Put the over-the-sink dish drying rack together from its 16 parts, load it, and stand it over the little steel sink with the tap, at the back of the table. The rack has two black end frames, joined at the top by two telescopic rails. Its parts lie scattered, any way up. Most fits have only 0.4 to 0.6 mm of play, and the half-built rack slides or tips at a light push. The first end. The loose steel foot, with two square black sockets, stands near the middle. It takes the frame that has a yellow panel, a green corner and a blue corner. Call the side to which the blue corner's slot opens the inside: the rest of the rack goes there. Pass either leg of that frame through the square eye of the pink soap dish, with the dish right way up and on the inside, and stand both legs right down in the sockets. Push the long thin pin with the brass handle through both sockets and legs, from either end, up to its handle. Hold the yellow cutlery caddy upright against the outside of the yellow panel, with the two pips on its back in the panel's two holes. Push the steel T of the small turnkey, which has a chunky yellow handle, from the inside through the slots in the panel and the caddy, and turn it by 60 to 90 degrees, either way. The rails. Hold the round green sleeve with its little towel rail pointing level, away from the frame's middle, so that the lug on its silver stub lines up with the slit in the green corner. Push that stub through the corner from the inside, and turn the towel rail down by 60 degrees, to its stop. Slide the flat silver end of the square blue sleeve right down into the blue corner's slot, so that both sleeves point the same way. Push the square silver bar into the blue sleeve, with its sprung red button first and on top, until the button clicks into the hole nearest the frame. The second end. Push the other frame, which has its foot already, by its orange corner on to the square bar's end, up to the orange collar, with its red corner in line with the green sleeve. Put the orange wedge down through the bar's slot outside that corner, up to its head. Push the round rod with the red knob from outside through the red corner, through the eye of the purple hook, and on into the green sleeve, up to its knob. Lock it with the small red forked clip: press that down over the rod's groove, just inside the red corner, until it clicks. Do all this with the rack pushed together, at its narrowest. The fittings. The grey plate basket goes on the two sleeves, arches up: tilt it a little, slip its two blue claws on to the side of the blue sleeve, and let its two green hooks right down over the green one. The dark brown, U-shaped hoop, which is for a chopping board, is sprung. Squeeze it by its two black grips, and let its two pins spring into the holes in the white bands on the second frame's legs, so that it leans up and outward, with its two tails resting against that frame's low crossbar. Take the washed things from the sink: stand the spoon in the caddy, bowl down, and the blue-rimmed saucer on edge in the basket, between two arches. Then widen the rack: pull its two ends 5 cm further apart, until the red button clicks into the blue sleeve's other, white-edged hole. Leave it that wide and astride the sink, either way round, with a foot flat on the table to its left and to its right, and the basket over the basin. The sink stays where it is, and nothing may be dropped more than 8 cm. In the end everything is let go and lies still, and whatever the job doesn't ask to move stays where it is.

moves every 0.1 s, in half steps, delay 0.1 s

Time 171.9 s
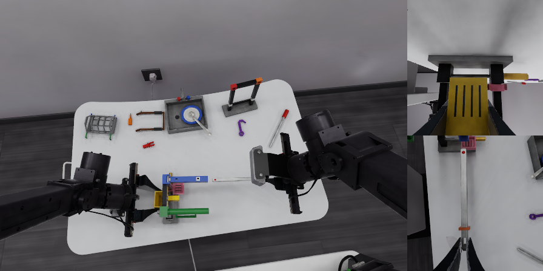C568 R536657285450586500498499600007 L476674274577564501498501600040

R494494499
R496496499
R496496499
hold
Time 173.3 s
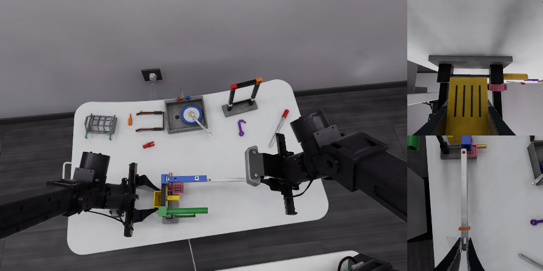C568 R533656284449586500499500600007 L475674274577564502497501600040

R480498504
R476498503
R478496502503498505494
R480494502504498507494
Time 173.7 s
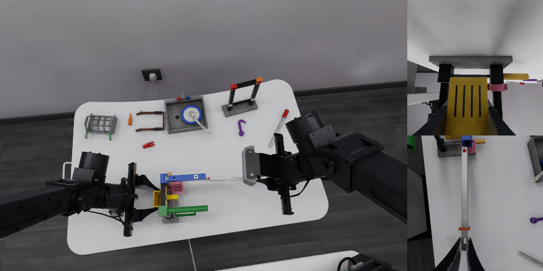C568 R533657284452588501500499600007 L475674274577564502497501600040

R480492502502496510494
R480492502502496510494
R480492502504496509494
R480492502502496510494
R480492502502496510494
R480492502502496510494
R480492502502496510494
R480492502502496510494
R480492502502496510494
R480492502502496510494
R480492502502496510494
R488492500502496510494
R494492501502496510494
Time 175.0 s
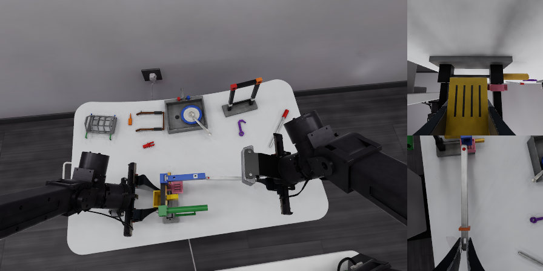C568 R532657285452588501501499600007 L475674274577564502496501600040

R500492500502496510494
R504492501502496508494
R504494499501498506494
R508496498
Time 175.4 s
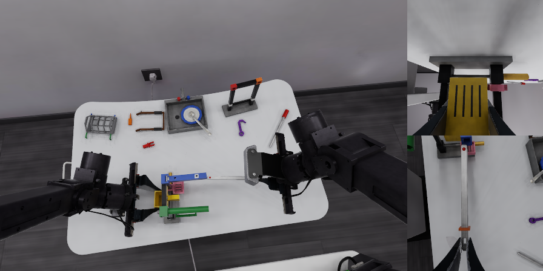C568 R533656285449586501500499600007 L476674274576564502498501600040

R512496500
R512500500
R512504498
R509504496
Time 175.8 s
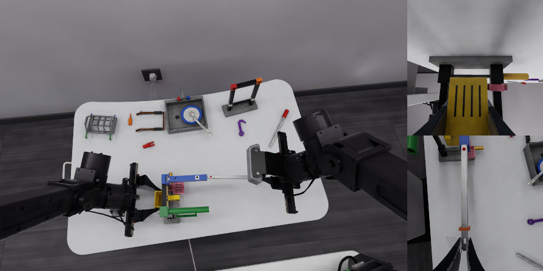C568 R533655285447585501499498600007 L476674274576564502498500600040

R510504498
R510504498
R508504498
R506502499
R506502501
